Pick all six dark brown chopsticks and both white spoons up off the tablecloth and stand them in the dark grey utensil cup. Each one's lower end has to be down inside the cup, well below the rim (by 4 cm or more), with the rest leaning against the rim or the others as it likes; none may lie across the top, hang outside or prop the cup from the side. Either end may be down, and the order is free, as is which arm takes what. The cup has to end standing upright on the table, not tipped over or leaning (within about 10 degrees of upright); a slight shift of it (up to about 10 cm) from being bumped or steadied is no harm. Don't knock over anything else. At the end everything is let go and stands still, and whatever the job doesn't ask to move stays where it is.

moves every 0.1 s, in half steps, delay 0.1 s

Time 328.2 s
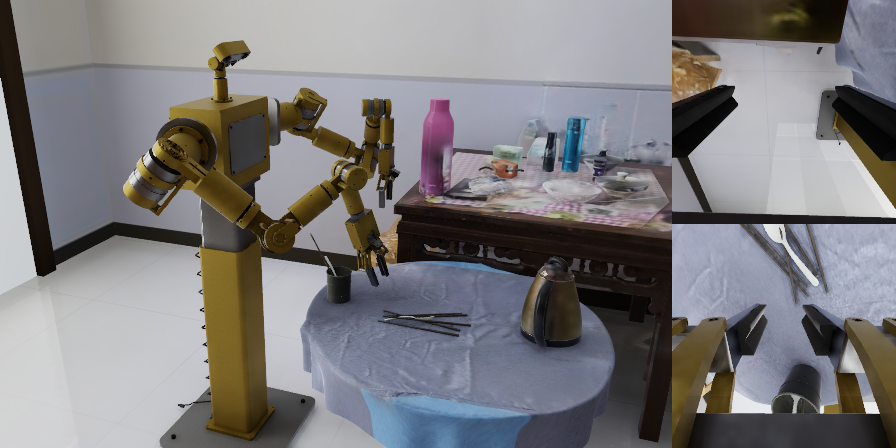C520 R538705670536593505440528425038e460646623 L547688808500600500467500406092e533642851

R543540478463488481500
R516556496483494493500
R503550497493498498500
R494540502
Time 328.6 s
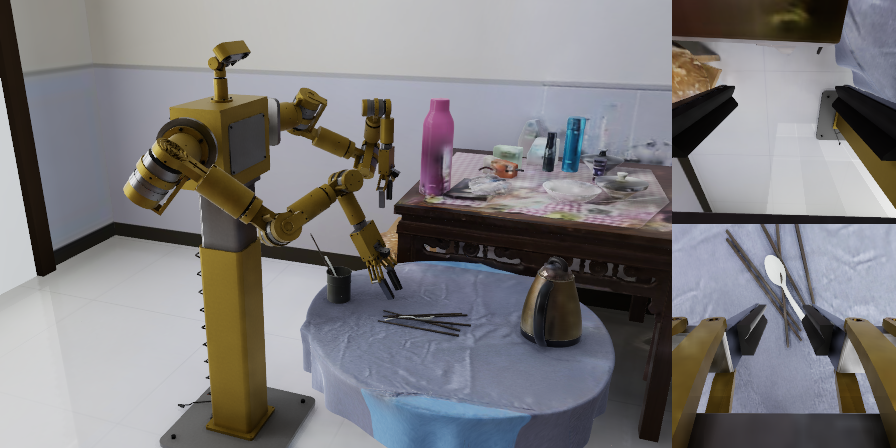C520 R545714667545589490447518417038e459645627 L547688808500600500467500406092e533642851

R497522499
R497508499
hold
hold
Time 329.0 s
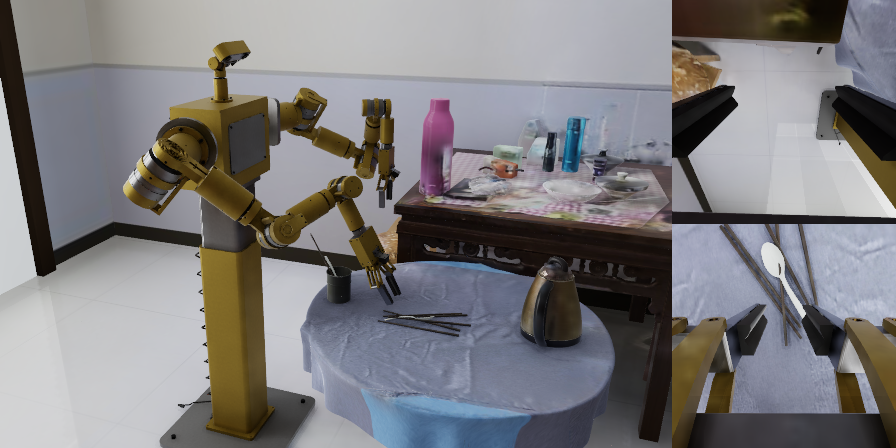C520 R545716667545589491447518417038e458647627 L547688808500600500467500406092e533642851

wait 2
R507496491497498499500
R515494482495496498500
R528490466490492495500
R539488456485486495500
R549484442478484493500
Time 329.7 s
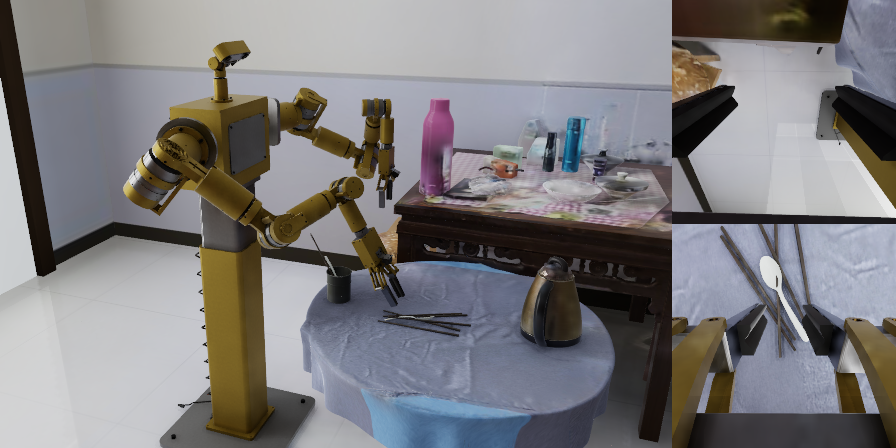C520 R550715661548587488454513412038e459645625 L547688808500600500467500406092e533642851

R558480430476484492500
R548496444481486494500
R534516458486492497500
R516524479493496498500
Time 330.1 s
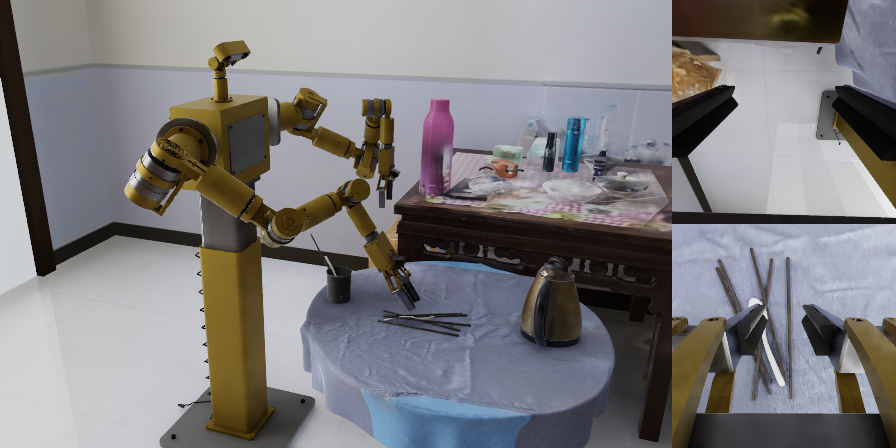C520 R560715650554582481463502407038e461643621 L547688808500600500467500406092e533642851

R502524495
R497516499
R498506501
hold
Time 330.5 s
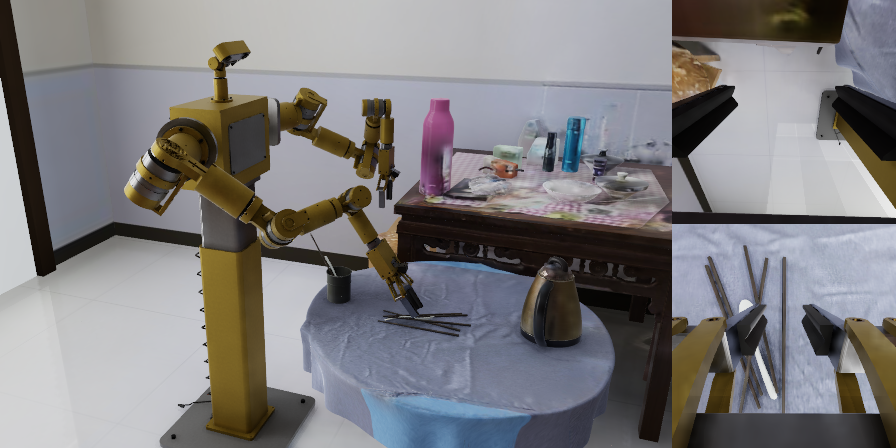C520 R561718649554582480464501407038e461644621 L547688808500600500467500406092e533642851

hold
hold
hold
R500508500500500500481
R500516500500500500481
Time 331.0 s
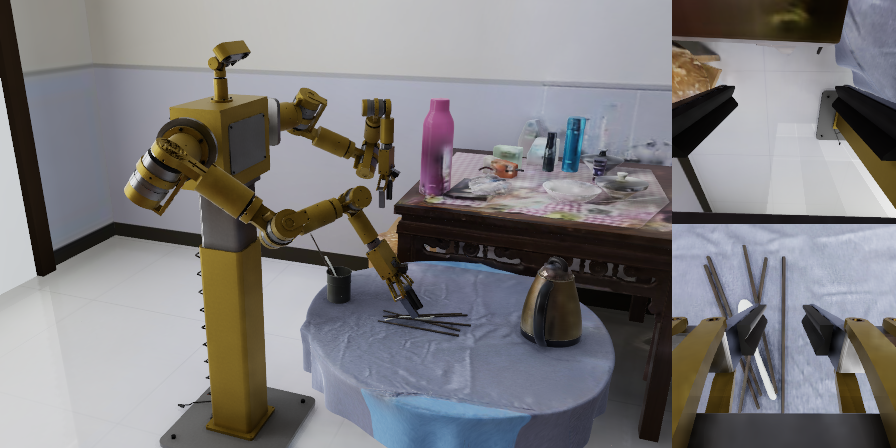C520 R561718649554582480464501407031e460644621 L547688808500600500467500406092e533642851

R498530501500500500488
R498542501
R498542501
R496536501
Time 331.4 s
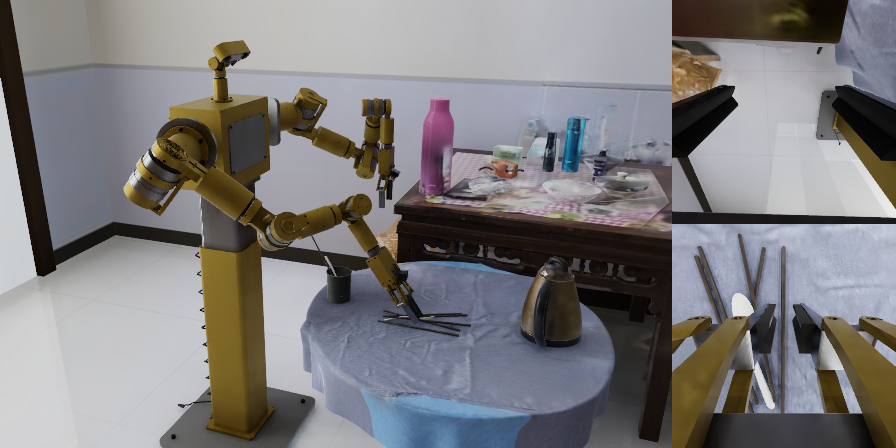C520 R561725648555581480464501407018e459646622 L547688808500600500467500406092e533642851

R496524501
R498518501
R499510503
R498502501
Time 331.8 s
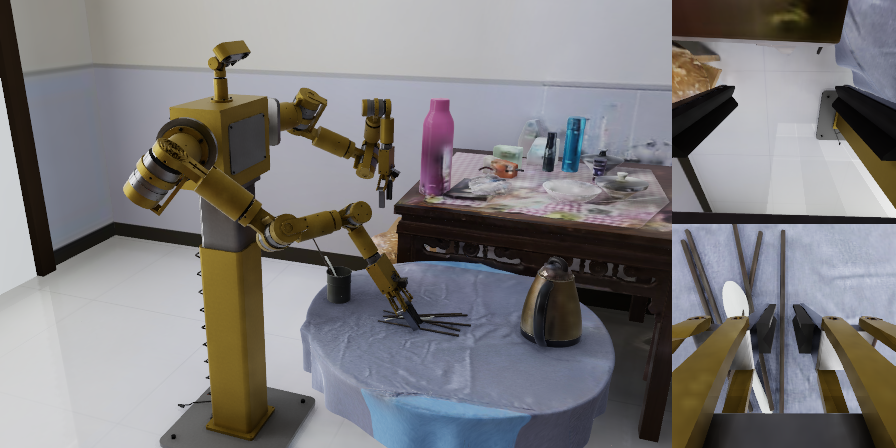C520 R561729649554582480464501407018e459647623 L547688808500600500467500406092e533642851

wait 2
R500502500
R500504500
R500504500500500500482
R500502500500500500482
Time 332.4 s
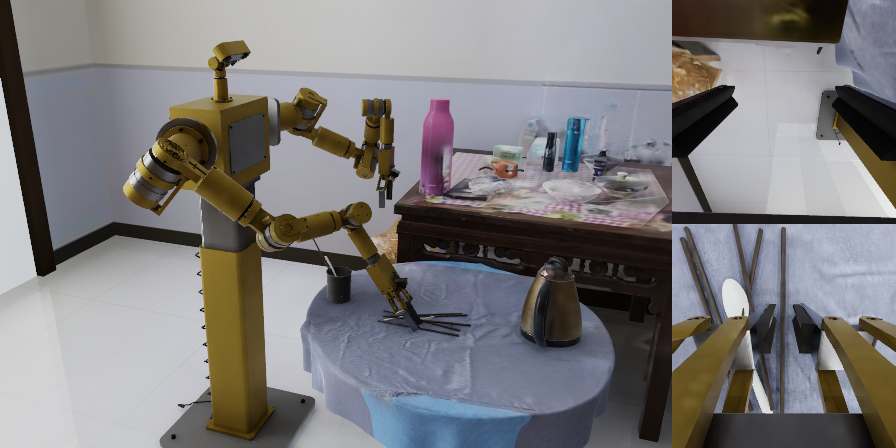C520 R561729648555581480464501407007e458647623 L547688808500600500467500406092e533642851

R500500500500500500493
hold
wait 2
R500486500
R500474500
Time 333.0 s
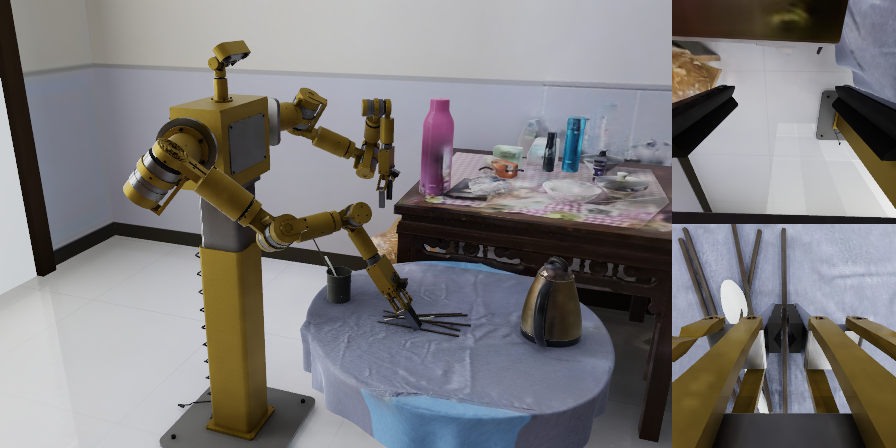C520 R560729648554582480464501407005e459647623 L547688808500600500467500406092e533642851

R501450502
R499430503503500501496
R483414517514504503496
R467408531524508506496
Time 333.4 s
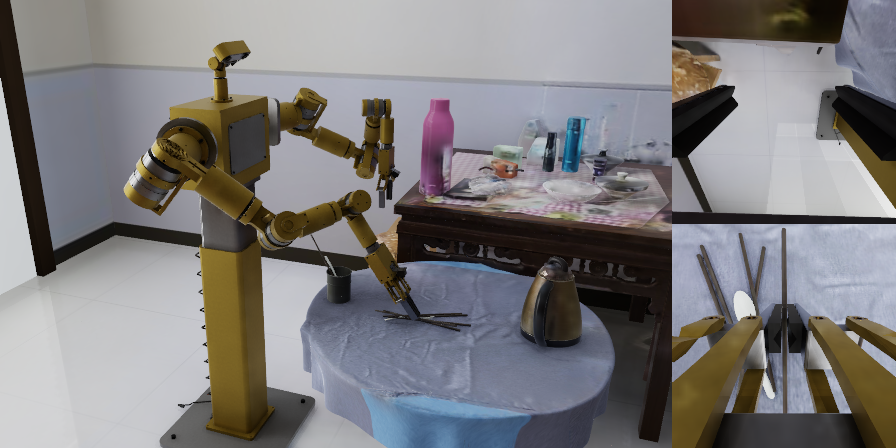C520 R557716651552584483462504407005e461644620 L547688808500600500467500406092e533642851

R453412540531510510496
R443416548537514514496
R439420550538514518496
R436420553538514518496
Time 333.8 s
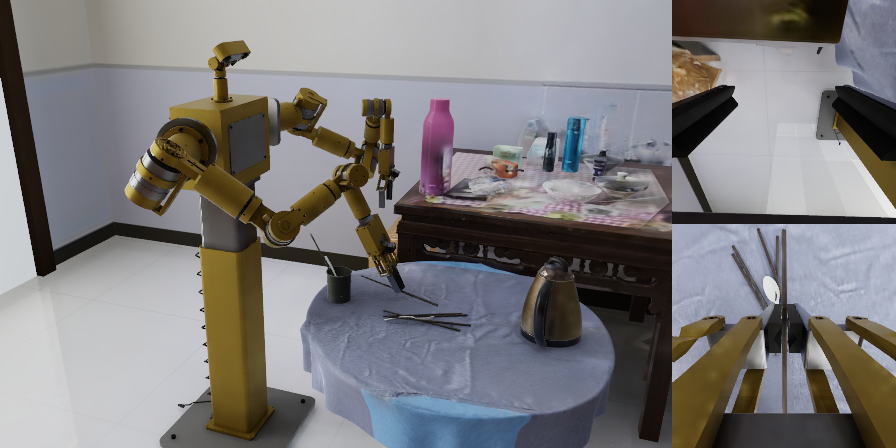C520 R544699661540592502452523415005e463641617 L547688808500600500467500406092e533642851

R434424553537516521496
R432428559539516524496
R429434562540518528496
R423440564539518531496
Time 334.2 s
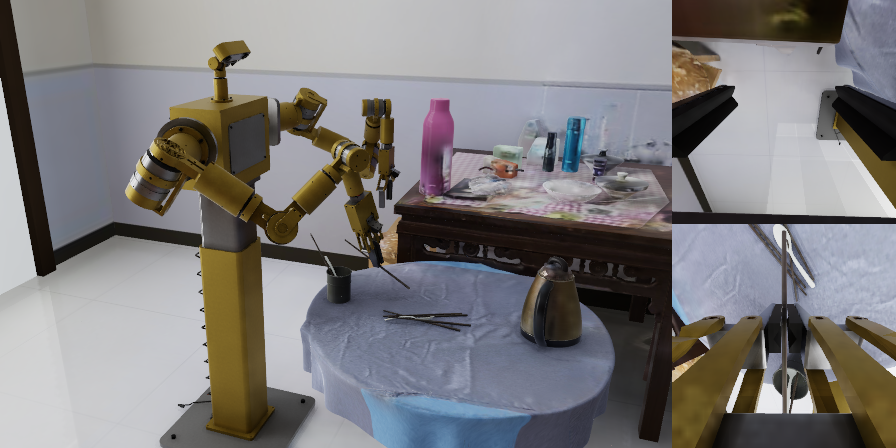C520 R528684673524594525436535432005e465638618 L547688808500600500467500406092e533642851

R416450568540518534496
R415460571539518537496
R413472572536516540496
R413480572535514543496
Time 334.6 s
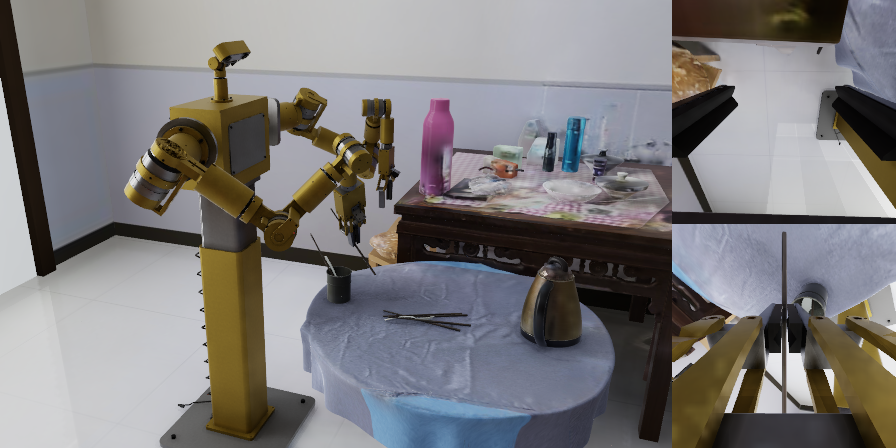C520 R510675688504587549418531452005e464640624 L547688808500600500467500406092e533642851

R424484561529512539496
R437488550522510532496
R455492535514506522496
R470496523509502514496
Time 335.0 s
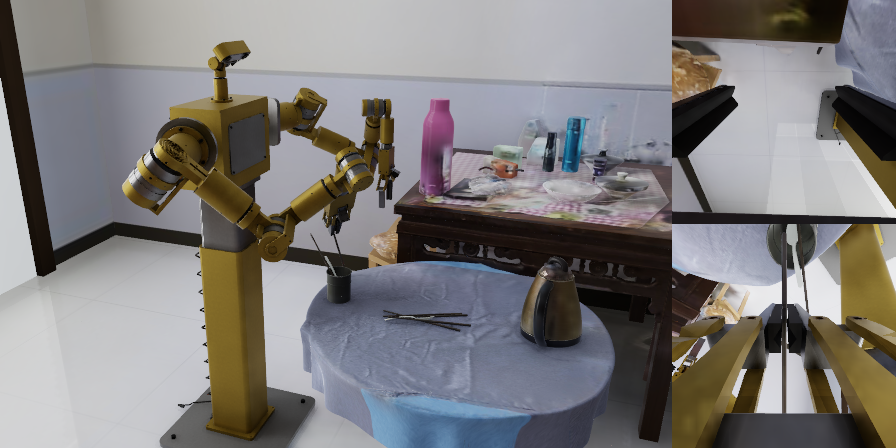C520 R496672699488576564409517463005e460645629 L547688808500600500467500406092e533642851

R487498511505500507496e498506488
R497500503e503502484
R501502496
hold
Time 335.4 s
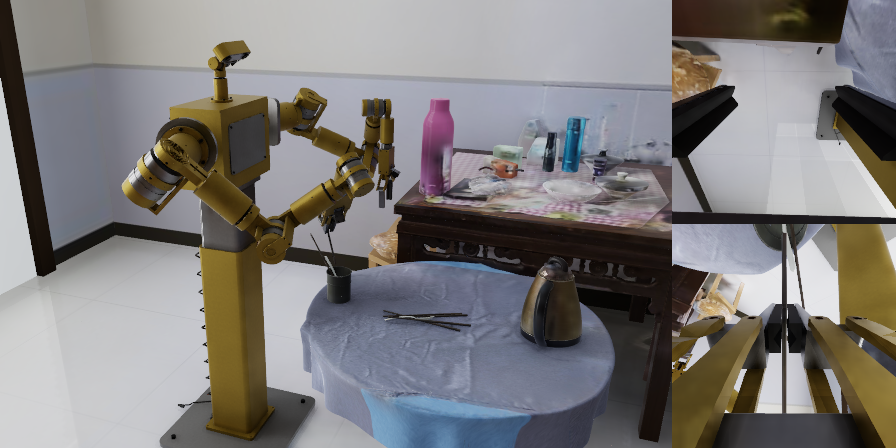C520 R494672701485574566408515463005e460646629 L547688808500600500467500406092e533642851

hold
R504510499
R507522495
R508542493
R511556490
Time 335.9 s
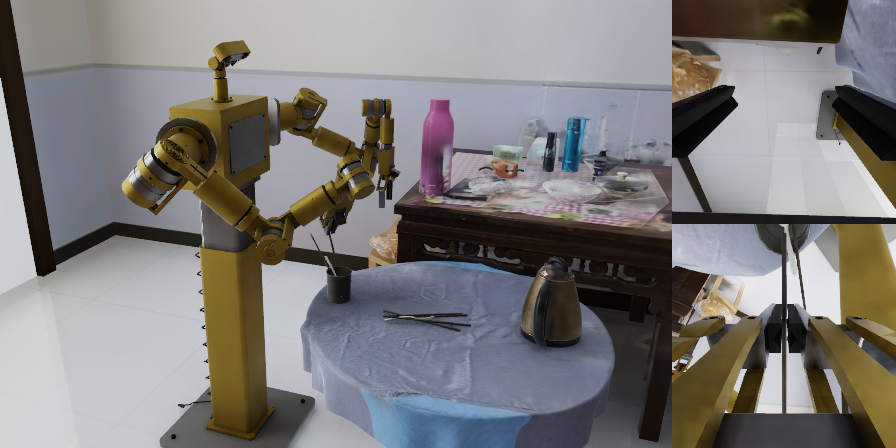C520 R496675700486574566409516463005e459648627 L547688808500600500467500406092e533642851

R510564488
R510566488
R510564488
R510560488
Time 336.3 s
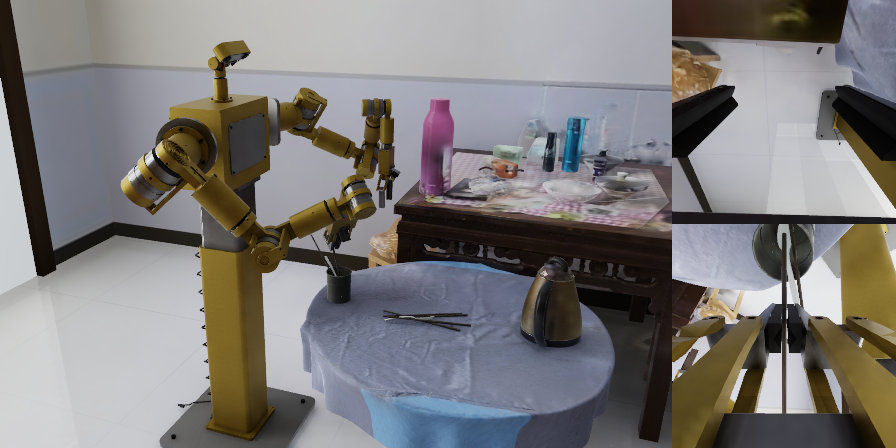C520 R499689698486574566409516463005e456652625 L547688808500600500467500406092e533642851

R505544492
R502530495
R501516497500502500515
R500506500500502500515
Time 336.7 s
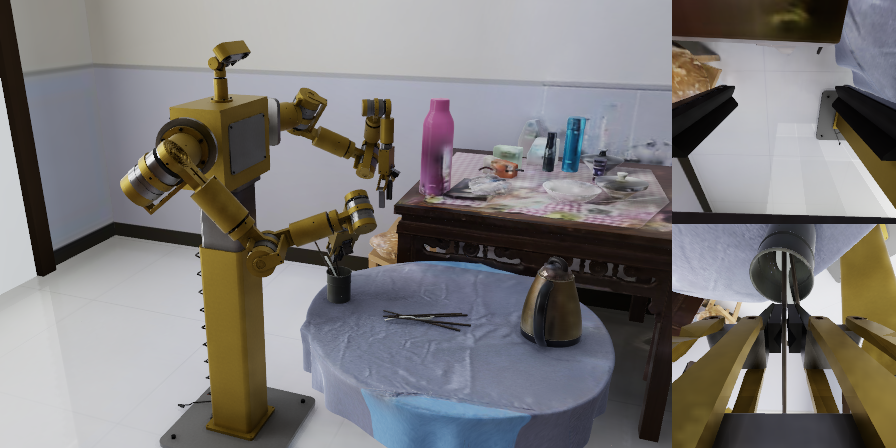C520 R500696697486574566408515463006e455654623 L547688808500600500467500406092e533642851

R500502500500500500512
hold
hold
hold
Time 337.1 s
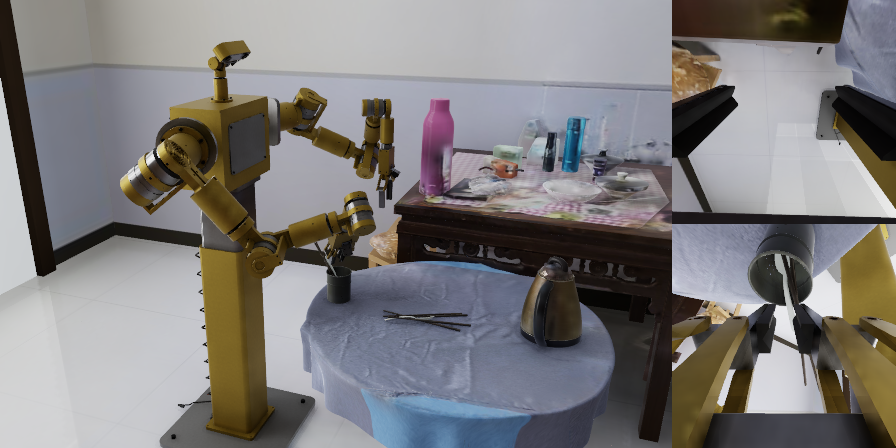C520 R500696697486574566408515464018e454655623 L547688808500600500467500406092e533642851

hold
R507492489500500500506
R512482479500500500506
R531472457498498494513
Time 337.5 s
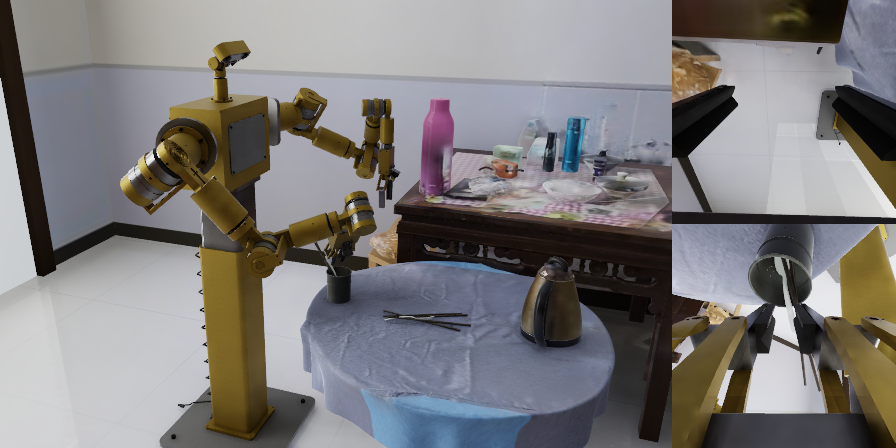C520 R501695694486574565408515464023e456653621 L547688808500600500467500406092e533642851

R546468439495494487511
R564486436481484466511
R576508439471474449506
R573518444465468445505
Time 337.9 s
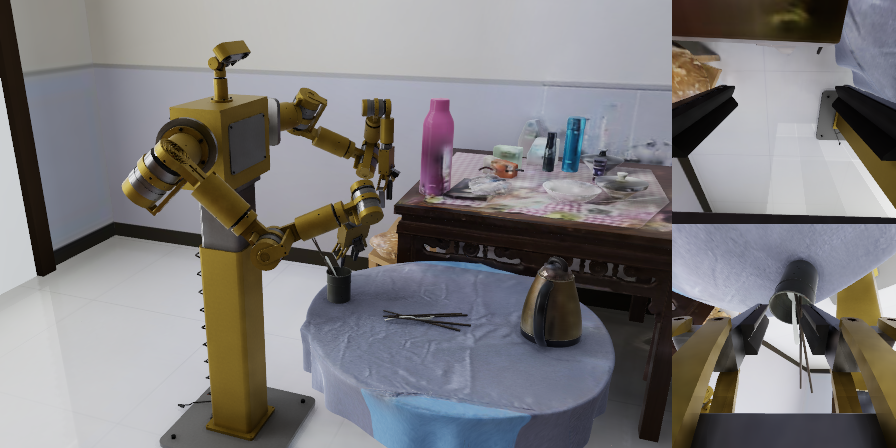C520 R513693682497583555419530449036e460647616 L547688808500600500467500406092e533642851

R570526447461466446500
R569528450459464451500
R569528450457462456500
R570524452452462460500
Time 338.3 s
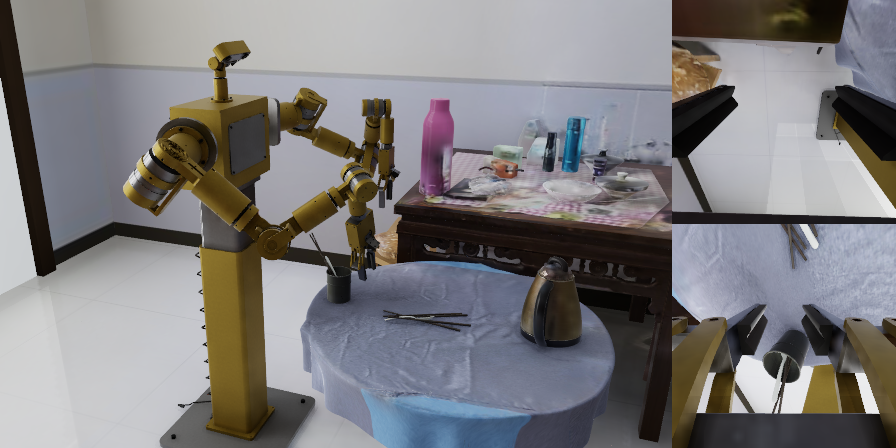C520 R528699671519594530451535420038e461644613 L547688808500600500467500406092e533642851

R568524452449462463500
R565528455448462468500
R561532457448464474500
R540546475467476484500
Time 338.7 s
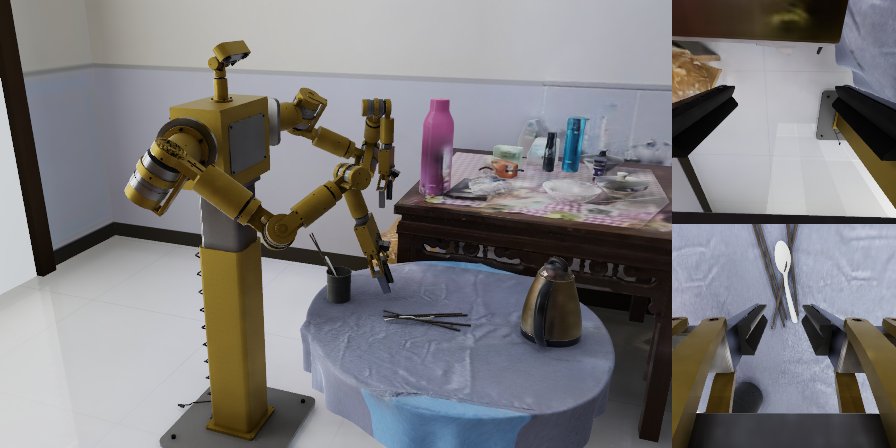C520 R544706660539592500483507402038e462642614 L547688808500600500467500406092e533642851

R518560491485490493500
R502556495493496498500
R496542499
R498520501
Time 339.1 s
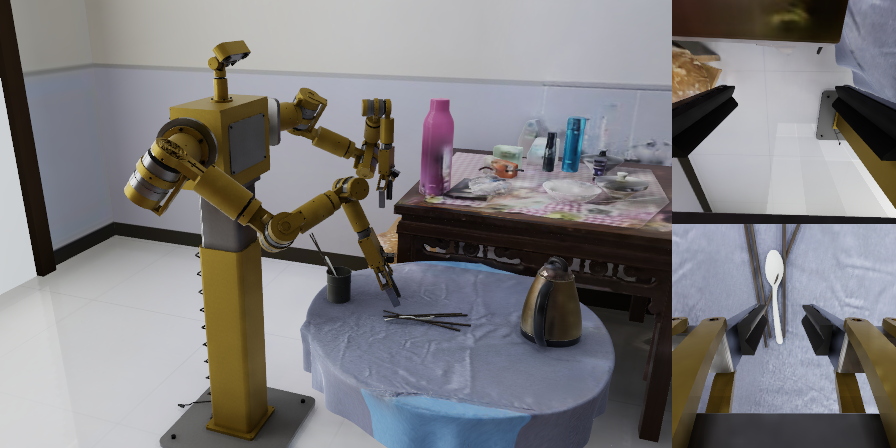C520 R547715659543590496488501401038e461644615 L547688808500600500467500406092e533642851

R498506501
hold
hold
hold
R500508500500500500486
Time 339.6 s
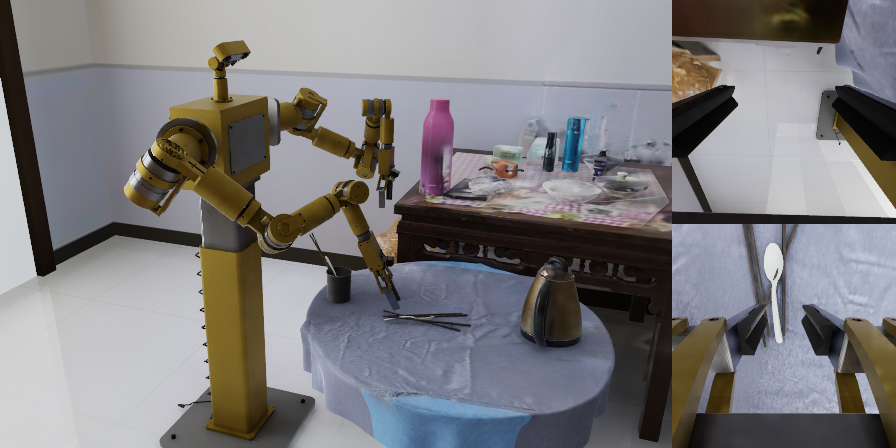C520 R546716659543590496488501401038e460645616 L547688808500600500467500406092e533642851

R501518502500500500486
R499532503500500500491
R499540503
R496538499
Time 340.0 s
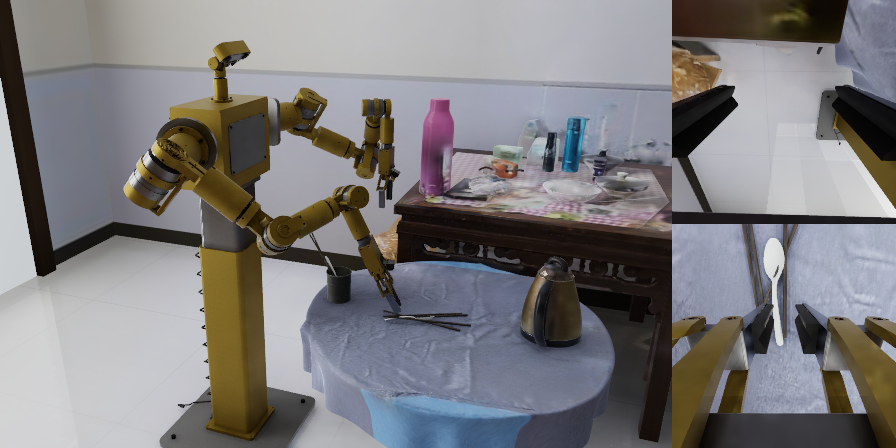C520 R547722659543590496488501401023e459647616 L547688808500600500467500406092e533642851

R496532499
R497524499
R498518501
R498510501500500500477
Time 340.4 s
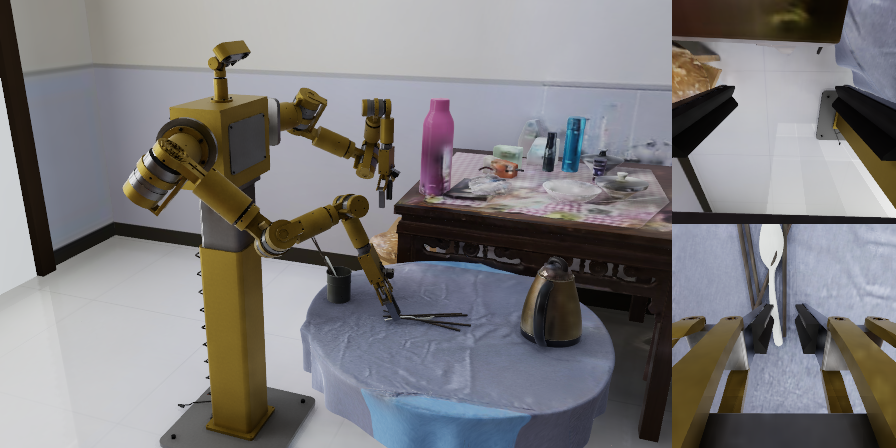C520 R547727659543590496488501401023e458649616 L547688808500600500467500406092e533642851

R498504501500500500477
R500500500500500500489
hold
hold
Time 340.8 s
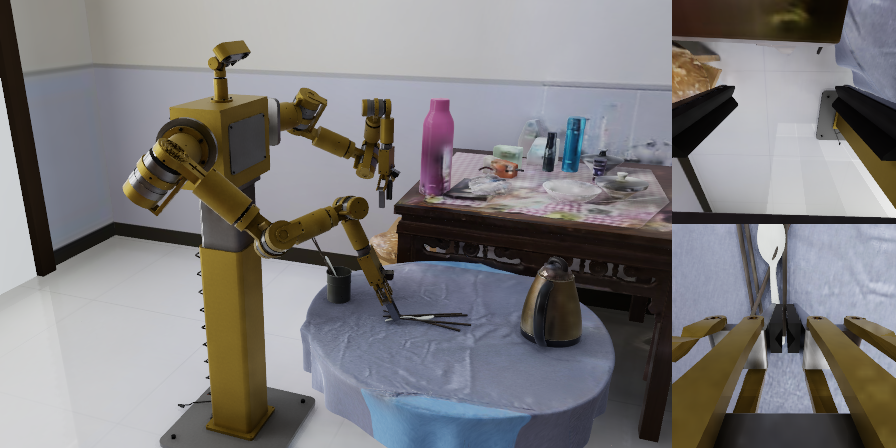C520 R546728659543590496488501401003e457649616 L547688808500600500467500406092e533642851

hold
R490494491
R482486485
R487458488
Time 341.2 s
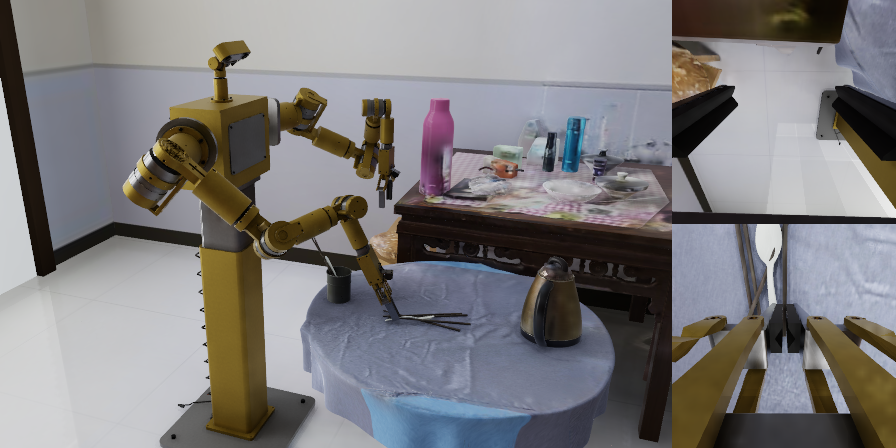C520 R545726657543590496488501401003e458648615 L547688808500600500467500406092e533642851

R494430494
R489408510510506505497
R479398525518510508497
R469394537524514513497
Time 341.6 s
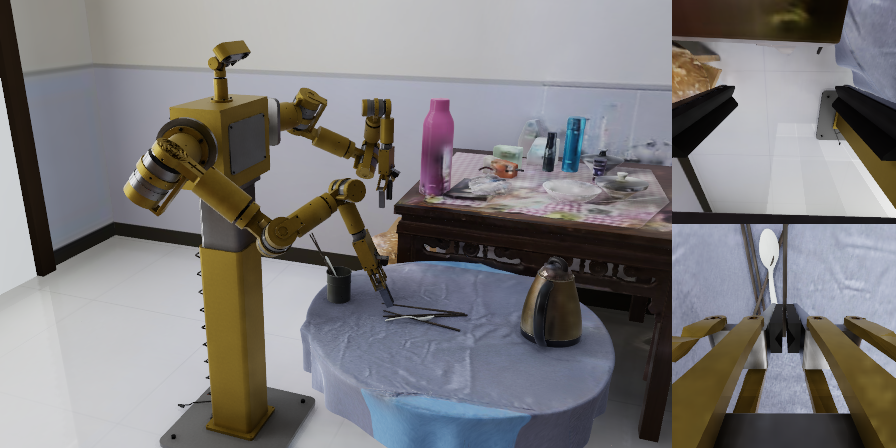C520 R539710659538592500484506401003e461644613 L547688808500600500467500406092e533642851

R456396548532516518497
R451398552533518520497
R452400549531518521497
R449400554532518523497
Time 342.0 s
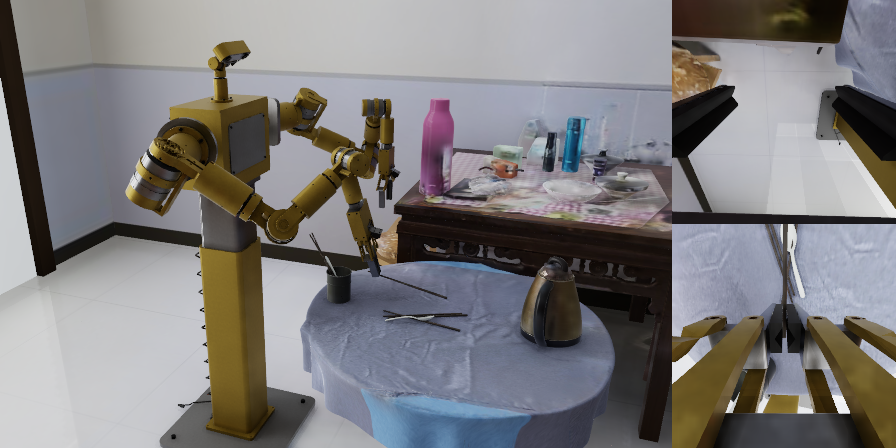C520 R528689669524596518468525409003e465636615 L547688808500600500467500406092e533642851

R446402556531520527497
R441406562530520532497
R438408563531520533497
R433416567533522537497
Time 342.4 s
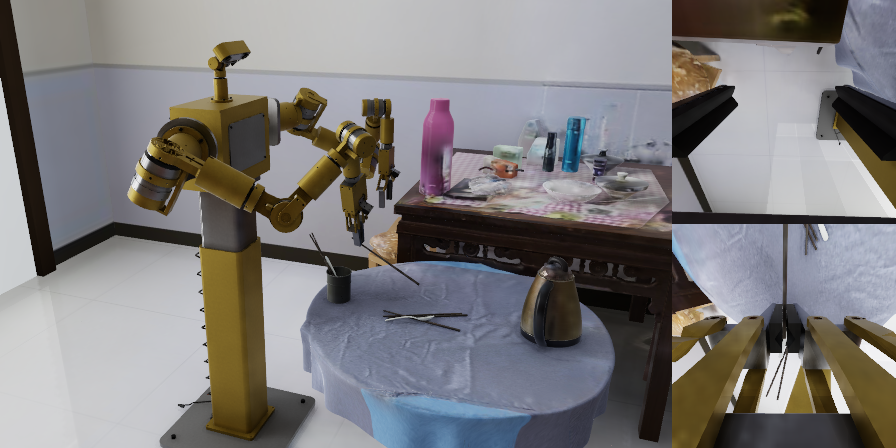C520 R514669682506593538447535423003e469629621 L547688808500600500467500406092e533642851

R428424571532522542497
R423434575530520547497
R421440575528520549497
R430452566524516544497
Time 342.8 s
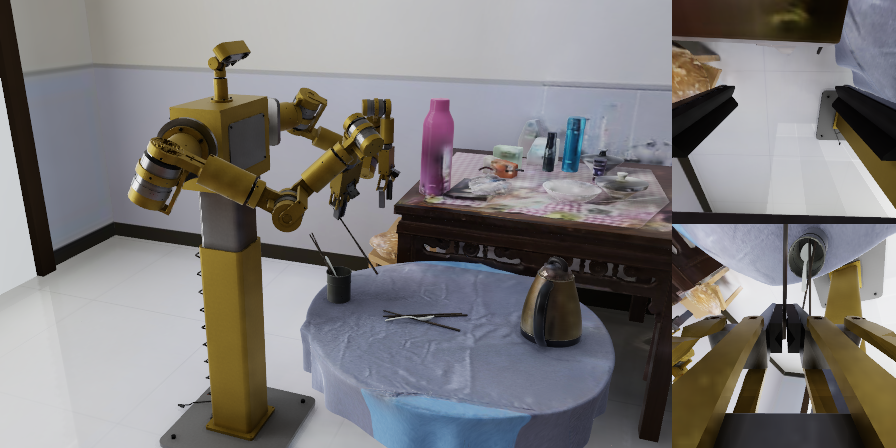C520 R498654697484580558423527442003e469626628 L547688808500600500467500406092e533642851

R439462556518510538497e494512513
R457474539512506528497e497508497
R475486520506504517497
R489494510503502508497
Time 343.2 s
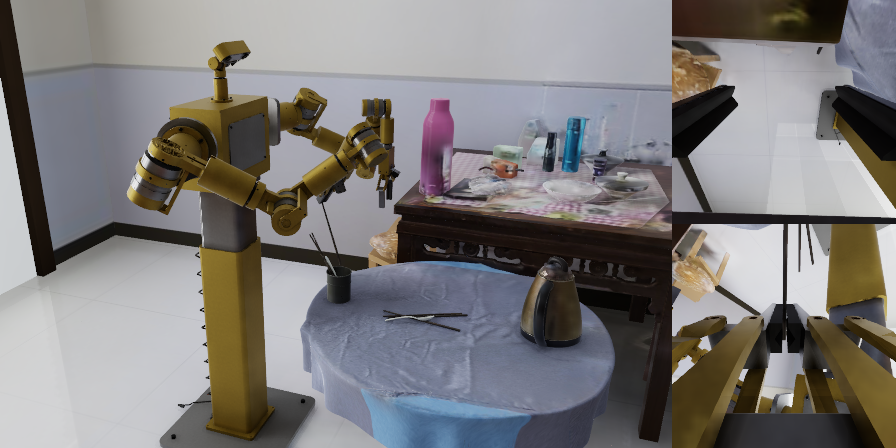C520 R488648705472569567415514449003e468628632 L547688808500600500467500406092e533642851

R497498503
hold
hold
R504512499
R505522496
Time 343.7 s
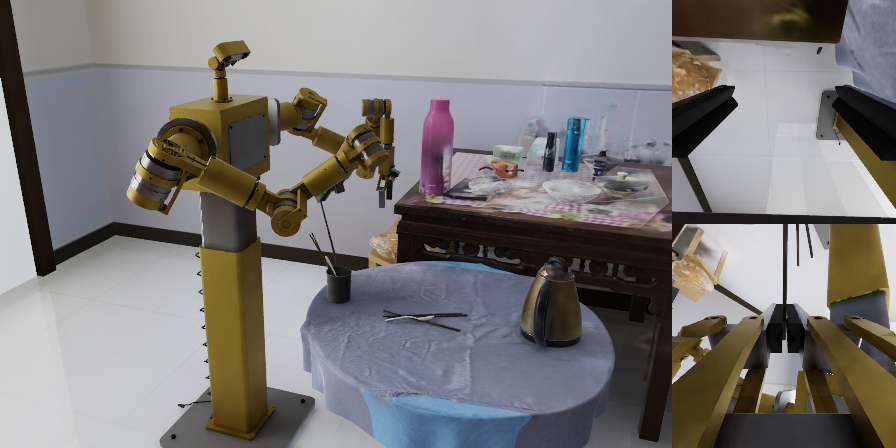C520 R488648706471568567415514449003e468629631 L547688808500600500467500406092e533642851

R508540493
R513556489e494528466
R512564487e493530462
R515570484
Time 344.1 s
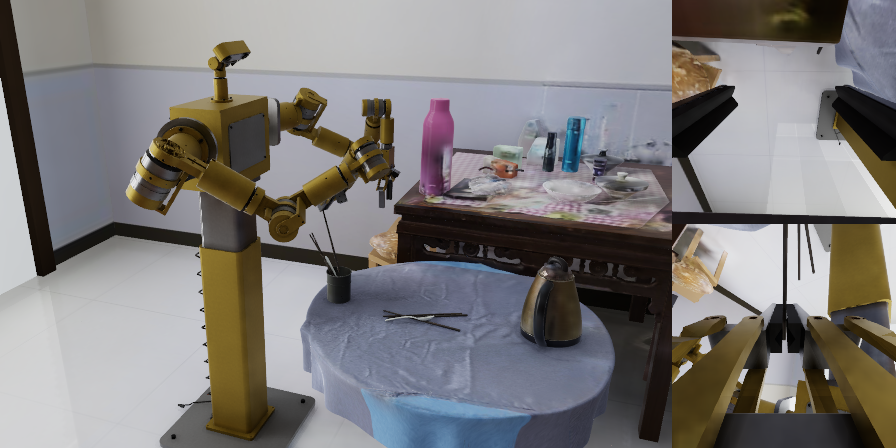C520 R491658705471568568415515449003e466633628 L547688808500600500467500406092e533642851

R514566486
R512560487
R507544491
R504530494
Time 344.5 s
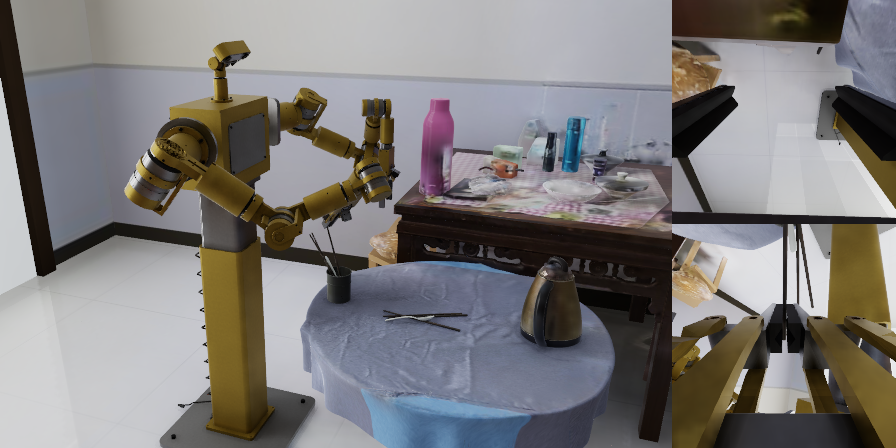C520 R493670703471568568415515449003e465638624 L547688808500600500467500406092e533642851

R503516497500500500515
R501506497500500500515
R499500498500500500512
hold
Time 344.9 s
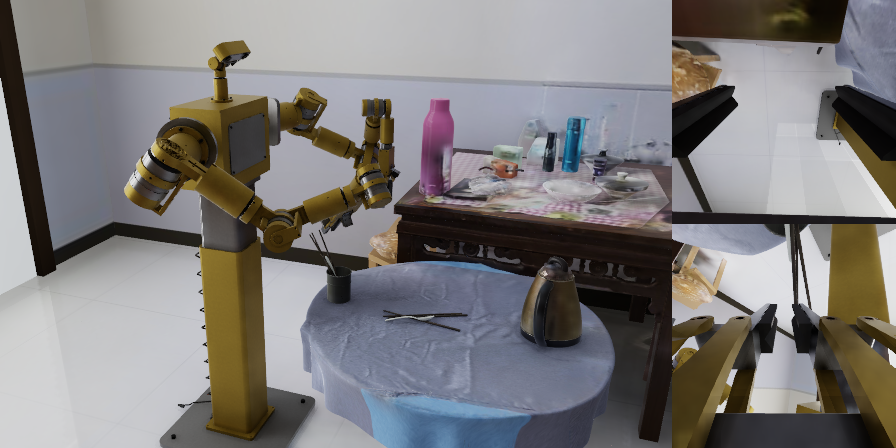C520 R494672702471568568415515449017e464639624 L547688808500600500467500406092e533642851

hold
hold
hold
R507494491500500500506
R516486479500500500506
